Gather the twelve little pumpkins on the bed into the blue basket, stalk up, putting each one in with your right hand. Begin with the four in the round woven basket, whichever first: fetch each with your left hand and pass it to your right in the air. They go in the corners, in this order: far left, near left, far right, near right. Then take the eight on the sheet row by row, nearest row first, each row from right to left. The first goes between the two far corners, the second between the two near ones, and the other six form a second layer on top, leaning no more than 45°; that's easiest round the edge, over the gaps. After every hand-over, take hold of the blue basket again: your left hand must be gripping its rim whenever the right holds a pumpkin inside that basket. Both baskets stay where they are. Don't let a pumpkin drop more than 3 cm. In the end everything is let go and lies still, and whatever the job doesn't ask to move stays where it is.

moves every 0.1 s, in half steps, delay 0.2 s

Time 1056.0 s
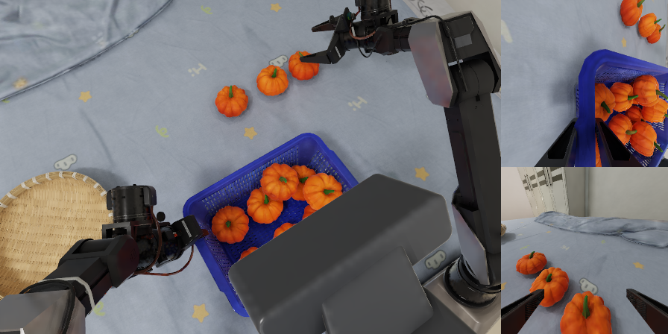C568 R537661400423556531537500593093 L477665283547584527573446542017

hold
hold
hold
hold
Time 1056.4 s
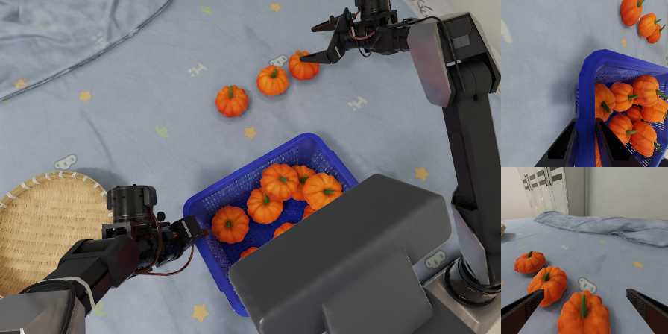C568 R537661401423556531537500593093 L477665283547584527573446542017

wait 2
R498526499
R496552500
R495578497
R497588493
